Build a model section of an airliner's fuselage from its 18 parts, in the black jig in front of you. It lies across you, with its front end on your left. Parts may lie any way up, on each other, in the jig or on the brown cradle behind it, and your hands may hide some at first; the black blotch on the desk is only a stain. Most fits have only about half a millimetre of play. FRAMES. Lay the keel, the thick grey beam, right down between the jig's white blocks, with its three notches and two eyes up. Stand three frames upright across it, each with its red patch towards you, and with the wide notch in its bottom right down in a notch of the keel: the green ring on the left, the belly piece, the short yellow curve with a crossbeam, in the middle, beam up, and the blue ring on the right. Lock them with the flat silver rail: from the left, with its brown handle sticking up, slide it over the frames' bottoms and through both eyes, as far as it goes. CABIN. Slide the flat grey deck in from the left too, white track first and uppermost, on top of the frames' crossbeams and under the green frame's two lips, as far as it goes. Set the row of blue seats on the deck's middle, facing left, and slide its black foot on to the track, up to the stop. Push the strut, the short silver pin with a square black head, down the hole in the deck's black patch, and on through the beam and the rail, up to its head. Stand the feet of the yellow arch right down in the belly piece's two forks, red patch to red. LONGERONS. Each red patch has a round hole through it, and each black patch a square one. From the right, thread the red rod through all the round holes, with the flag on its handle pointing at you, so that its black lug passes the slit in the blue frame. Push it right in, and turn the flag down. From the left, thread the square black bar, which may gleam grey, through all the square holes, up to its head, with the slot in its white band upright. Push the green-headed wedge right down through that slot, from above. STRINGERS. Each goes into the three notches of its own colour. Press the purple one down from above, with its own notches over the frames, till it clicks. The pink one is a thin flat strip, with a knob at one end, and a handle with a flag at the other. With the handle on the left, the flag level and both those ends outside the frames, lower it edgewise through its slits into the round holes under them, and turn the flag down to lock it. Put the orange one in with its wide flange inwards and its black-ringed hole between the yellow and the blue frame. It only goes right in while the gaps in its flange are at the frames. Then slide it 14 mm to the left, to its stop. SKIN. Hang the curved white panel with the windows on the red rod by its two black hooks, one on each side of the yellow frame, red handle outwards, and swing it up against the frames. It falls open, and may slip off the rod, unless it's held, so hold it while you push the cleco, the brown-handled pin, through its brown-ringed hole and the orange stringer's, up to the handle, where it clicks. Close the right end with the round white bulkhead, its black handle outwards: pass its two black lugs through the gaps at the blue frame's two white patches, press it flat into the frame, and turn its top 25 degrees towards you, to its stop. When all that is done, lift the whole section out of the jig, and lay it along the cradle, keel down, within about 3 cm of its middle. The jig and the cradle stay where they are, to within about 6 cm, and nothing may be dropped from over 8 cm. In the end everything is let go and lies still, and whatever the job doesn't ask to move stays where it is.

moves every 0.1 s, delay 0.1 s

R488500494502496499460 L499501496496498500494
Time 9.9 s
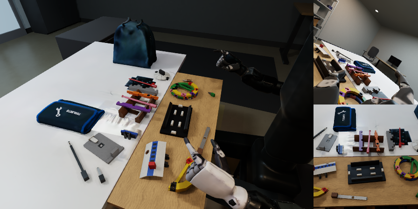C539 R571599450415482450466447578082e667630423 L526602331480476595416453471088e618633288

R475498489504492498460 L498502492491496500494
R466497483506488497482 L498502488489494500500
R464496482508487498500 L498503486487493501500e507497494
R470496485507490499500e469503515 L499503488489494500500e506498496
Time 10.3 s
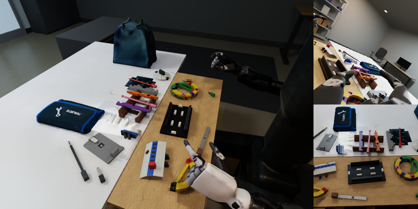C539 R562600444422489439454444569043e661631428 L524603328473488596419449471084e619632286

R470497485508490498500e468502514 L499502487489494500500
R468498482510489498500 L499504486486493500500
R472497486509491499500 L499503487488494500500
R472498484512491499500 L499502486487494500500
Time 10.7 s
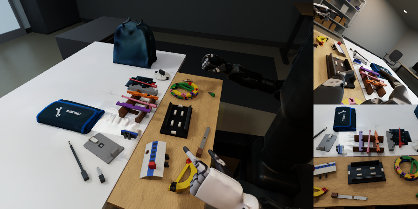C539 R553601438430498429444440557043e652631433 L524604324466502594421445472084e621631284

R471501481515489498500 L498503484484492501500
R479498486510492499500 L499501487489494501500
R480498488511493501500 L499501487489494500500
R477503484516492500500 L497504484485492500500
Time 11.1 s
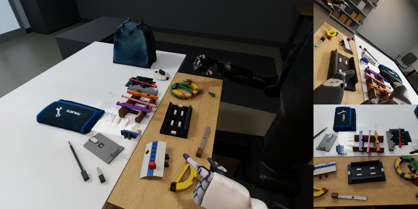C539 R544602432438511422437434540043e642629440 L523605318457517589424440475084e623629281

R474505483519490499500 L497503481482491501500
R475502484519490501500 L497503480482490501500e506489481
R477504488520492502500 L498502482483491501500e506489482
R480508490522492501500 L499504483483492500500
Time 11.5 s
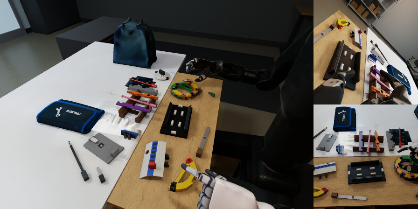C539 R534607423448532420432428515043e632622453 L520607310445538574428434480084e624627277

R482510495523492501500 L499503486486493500500
R481508496523492502500e469451546 L499502488488494500500
R482508499524493503500 L500501494493498499500
R480505500522494504500 L501500498
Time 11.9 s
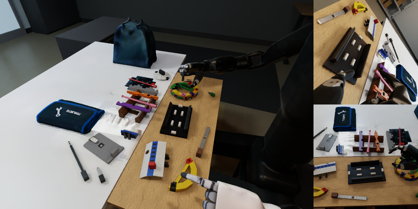C539 R529613421455551427432427490043e624608469 L520608306439547564430431484084e625625274

R481505501521494505500
R481505502521495505500
R481505505521495505500
R481504505520495506500
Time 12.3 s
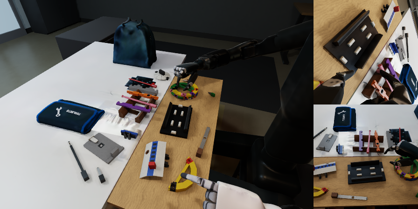C539 R523618421457570443438431462043e613596475 L520608305439549563429431485084e625625273

R481506507520496506500
R481504508520496506500
R481503509519496507500e477475502
R481503509519496507500e477473502
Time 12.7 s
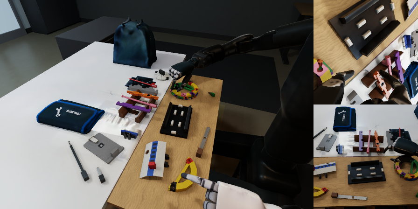C539 R517623424454580461445440441043e606589476 L520608305440549563429431486084e625625273

R481503512520496507500
R479501514520497507500
R479501514519497507500
R480501512519496507500e479475497
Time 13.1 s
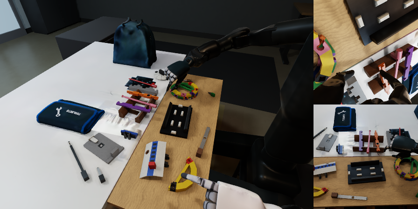C539 R511627430449584482453456424043e599581476 L520608305440549563429431486084e625625273

R480500513518496507500e478472496
R480498516521496507500
R479495517520496508500
R480495516519496508500
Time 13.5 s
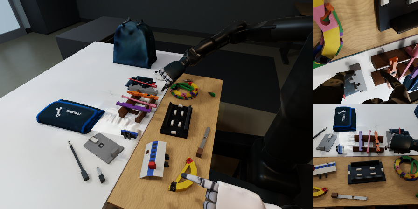C539 R506629436444583499459471413043e593575474 L520608305440549563429431486084e625625273

R481496517519497507500e483480493
R481496517519497507500e483480492
R482498514516496506500
R483499510512497505500
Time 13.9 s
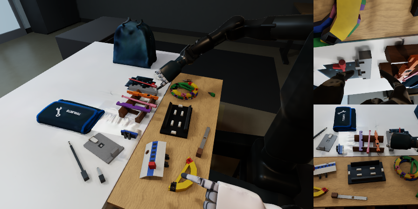C539 R499630444436574519465493406043e588570472 L520608305440549563429431486084e625625273

R487502507509498503500
R491504503504499502500
R492504501
R494505500e492498492
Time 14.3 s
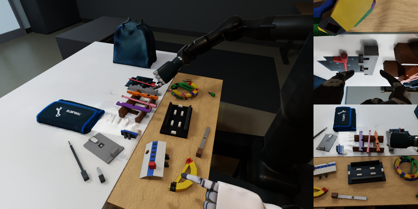C539 R496632446433571523467499406043e585570469 L520608305440549563429431486084e625625273

R495506500e492497492
R496506500
R493502499
R495501499
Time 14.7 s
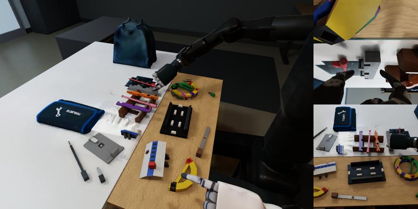C539 R494635447433571524467500406043e583570466 L520608305440549563429431486084e625625273

R497500499
R498499499 Le501502504
R498498499 Le500502504
R499498499
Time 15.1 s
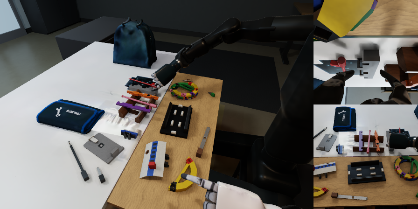C539 R494635447433571524467500406043e582571466 L520608305440550563428432486084e625625273

R499498499
hold
R499501500
R499505501
R498506501
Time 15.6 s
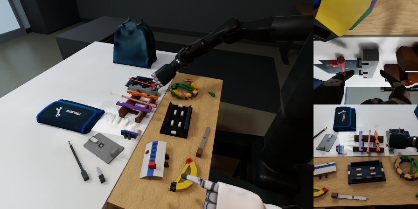C539 R493635447433570523467499406043e582571465 L520608305440549563429431486084e626625273

R498507501
R499507501
R499508501
R499508501
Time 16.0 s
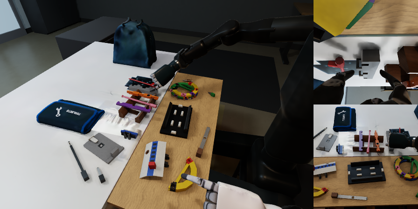C539 R492637447432570523467499406043e581573463 L520608305440549563429431486084e625625273

R499508500e495501493
R499508500e494501493
R498506500
R497501500
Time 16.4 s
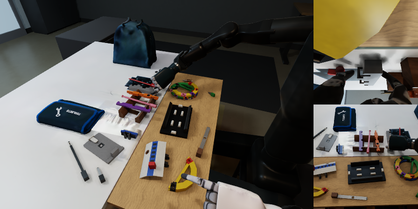C539 R492641448434571523467500406043e580574461 L520608305440549563429431486084e625625273

R498499500
hold
hold
R499499500500500500460
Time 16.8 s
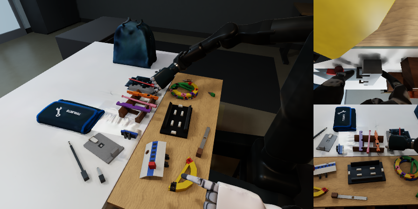C539 R492641448433571523467500406043e579574460 L520608305440549563429431486084e625625273

R499500500500500500460
R499500500501500500477
R500499500500500500477
R500499500500500500477
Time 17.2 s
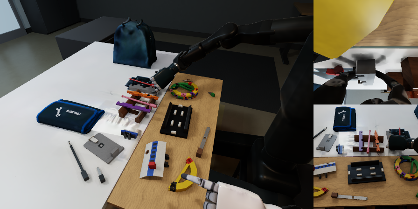C539 R492641447433571523467500406027e579573461 L520608305440549563429431486084e625625273

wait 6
R500486500
R500473500
R501461495495500500490
R501457493490501500490
R504464487485501499490
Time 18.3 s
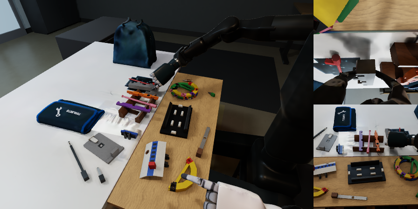C539 R492632444434573519467496406027e580568464 L520608305440549563429431486084e625625273

R506472482482501498490
R509479481481501497490
R509481480481501497490e505492507
R510483481480502496490e505493506
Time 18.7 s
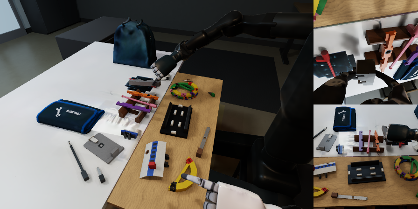C539 R495620435438578498464469412027e583564468 L520608305440549563429431486084e625625273

R510484482482501496490
R509481482481501497490
R509480482480502497490
R510483483480502496490
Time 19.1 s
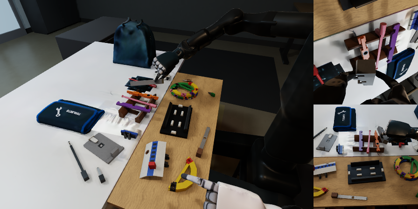C539 R498613428441578481461452422027e584562470 L520608305440549563429431486084e625625273

R511485484481502495490
R511485485481502495490e506500506
R511484486480502495490e506499505
R510484487481502495490
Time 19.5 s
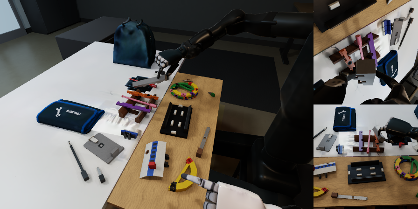C539 R502605420446574459454434442027e587564473 L520608305440549563429431486084e625625273

R509483487481502495490
R509482487481502495490
R510485489481503494490
R510485490481503494490
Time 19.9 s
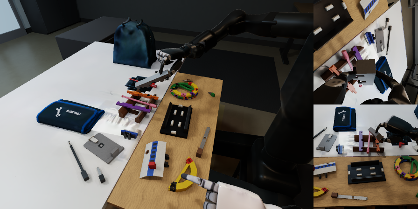C539 R504597414449564442447424463027e589565474 L520608305440549563429431486084e625625273

R510486491481503494490
R509486492481503494490
R508487493481503494490
R508487494481503494490e511519503
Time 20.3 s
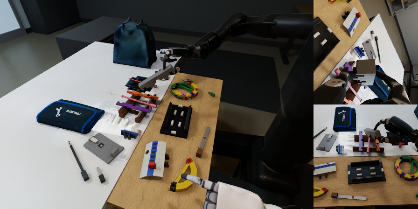C539 R507590410452551429439422485027e592568476 L520608305440549563429431486084e625625273

R508487495480503494490e512521503
R509489496480503494490
R509492496481504493490
R508490496481504493490
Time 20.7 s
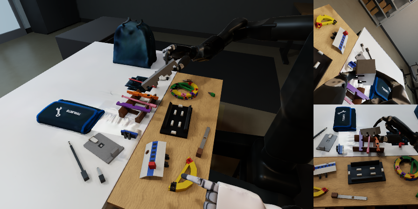C539 R510584408452535419432427509027e595574476 L520608305440549563429431486084e625625273

R508490496481503494490
R508491498480502494490e512526497
R508492498480502493490e512529496
R508495499480503493490
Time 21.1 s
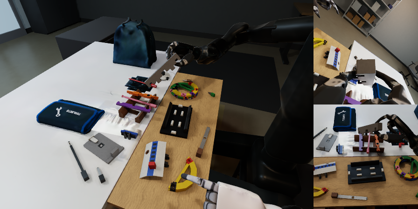C539 R512579408450519415428436528027e598579476 L520608305440549563429431486084e625625273

R509497497480502493490
R508497498480502493490
R508497499481502493490
R509497500481502493490e511527491
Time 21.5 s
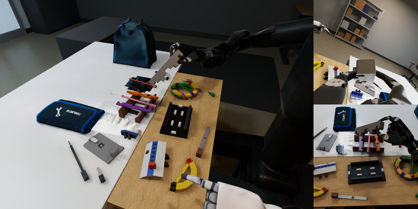C539 R515576407449499414423456546027e602588474 L520608305440549563429431486084e625625273

R509498500480502493490e512529489
R509501500479502493490
R509503500480502493490
R509503501480502493490
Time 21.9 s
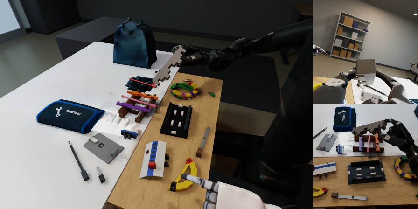C539 R517574408446484418422474557027e604595471 L520608305440549563429431486084e625625273

R509503502480501493490
R510504502479501493490e515530483
R510505503479501494490e516532480
R510509503479501493490
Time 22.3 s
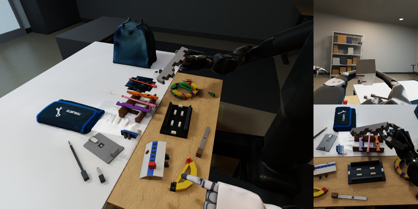C539 R521574408442465426421500561027e608604466 L520608305440549563429431486084e625625273

R510511503479501493490
R511509503479501494490
R511510503479501494490e520530474
R512513503479500494490e524532470
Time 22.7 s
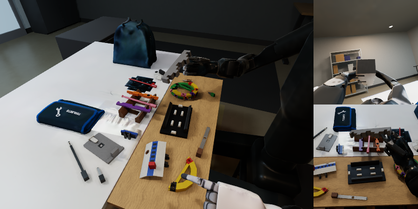C539 R524577410438452438423523559027e614612460 L520608305440549563429431486084e625625273

R512516503479500494490
R509513502487500496490
R507510502490500497490
R507509503490500498490e516516480
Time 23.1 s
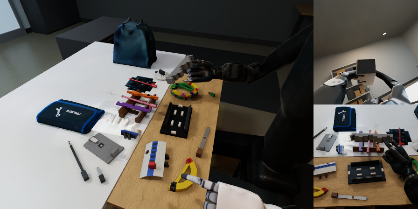C539 R526582410435446447424539553027e620620453 L520608305440549563429431486084e625625273

R507508502490500498490e517518476
R506510502491501497490
R505509501493501498490
R504508501493500499490
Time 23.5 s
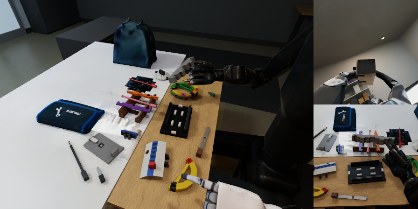C539 R528584411434442453425546548027e624624447 L520608305440549563429431486084e625625273

R505508502493500499490
R504507503495500499490e511509485
R502505502497500499490e508507487
R501504501
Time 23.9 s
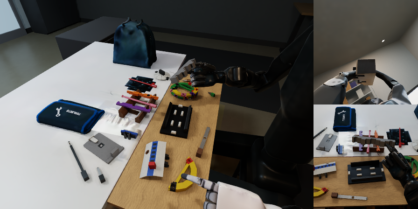C539 R530585411434439456425549544027e627626444 L520608305440549563429431486084e625625273

R501503500
R500502501
R500502501
hold
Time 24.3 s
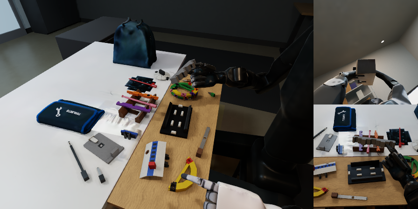C539 R530586412433439457426550544027e627627442 L520608305440549563429431486084e625625273

hold
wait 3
L500496512501504501460
L500492523502508503460
L499487533503512504482
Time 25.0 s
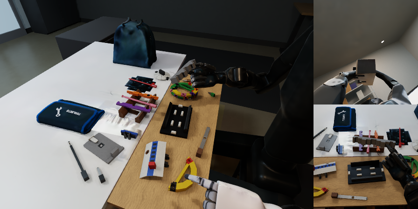C539 R530586412433439457426550544027e628627442 L520608307441549564429431487051e624625274

L498485537503513504500
L498487532502511504500
L499485533502512504500
L499485535503513504500
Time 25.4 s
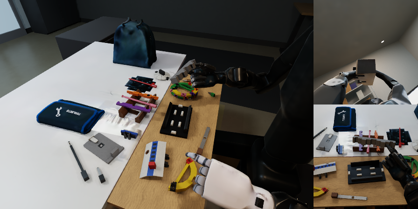C539 R530586412433439457426550544027e628627442 L519603320449543574430428494042e617627275

L499484537503513505500
L498485537503513505500
L498485537502513504500e467501501
L497485537502513504500e466500500
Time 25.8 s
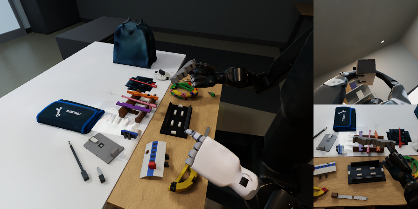C539 R530586412433439457426550544027e628627442 L520597336462537585435424504042e607629277

L498485537502513505500
L497485536503513505500
L497484536503513505500
L497484536503513505500
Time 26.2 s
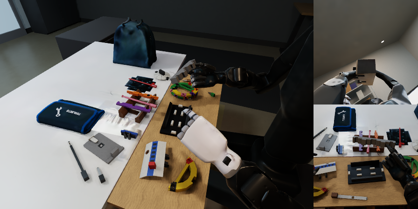C539 R530586412433439457426550544027e628627442 L519592349475532591440421512042e594630279

L498484538503513504500e461496509
L498484537503513504500e461494508
L498484537503513505500
L496484536503512505500
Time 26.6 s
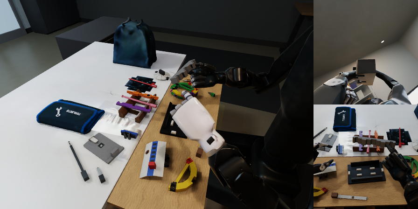C539 R530586412433439457426550544027e628627442 L519588364491528595447417519042e581628284

L497483537503512505500
L498485538503512504500e462489516
L499487537503511504500e464488515
L499491533502509503500
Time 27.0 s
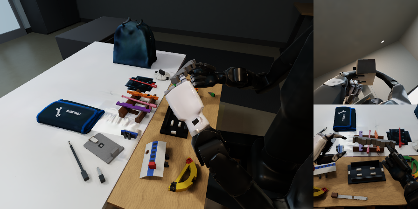C539 R530586412433439457426550544027e628627442 L519583378505524597455414524042e569626290

L498493520501505502500
L499497517
L501500517e490495503
L502503517e490494500
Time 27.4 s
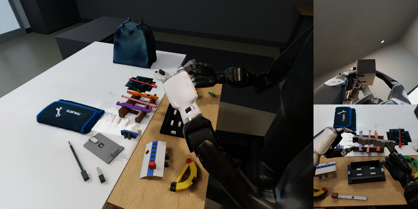C539 R530586412433439457426550544027e628627442 L519581385508523597457413524042e563624294

L502504514
L499503510
L498501505
L499501505e492494495
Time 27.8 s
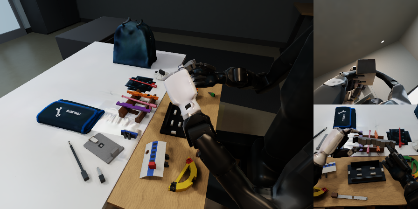C539 R530586412433439457426550544027e628627442 L519583389509524597458413525042e561623295

L500502506e491493494
L500504507
L499503507
L498502506
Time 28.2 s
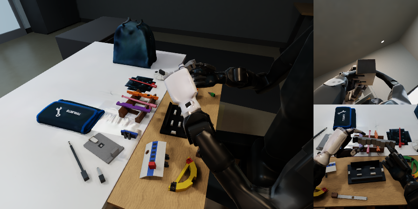C539 R530586412433439457426550544027e628627442 L520583392509524597458413525042e559622295

L498501503e495495497
Le495495496
hold
L498500499
